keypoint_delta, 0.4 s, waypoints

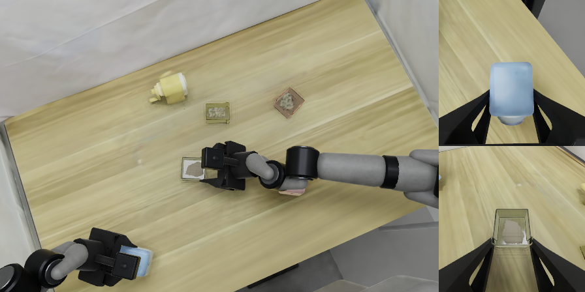R -33 908 166, -79 61 3, 3 -1 100, 52. L -194 874 -35, 53 84 -11, -21 1 -98, 53. Camera 945, 0 97 24, 100 0 0

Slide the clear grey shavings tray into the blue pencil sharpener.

R483497451499499506500500496 L492491504513500523491501515
